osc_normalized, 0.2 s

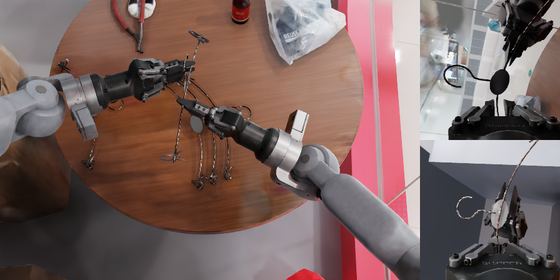R 508 103 247, 22 93 29, 16 26 -95, 2. L 588 101 240, 50 -86 -11, -21 0 -98, 16. Camera 100 -13 1036, 39 6 -92, 15 -99 0

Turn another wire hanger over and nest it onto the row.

[-0.001, 0.001, -0.002, -0.004, -0.001, 0.000, 1.00, 0.003, 0.002, 0.005, 0.001, 0.004, -0.002, 1.00]
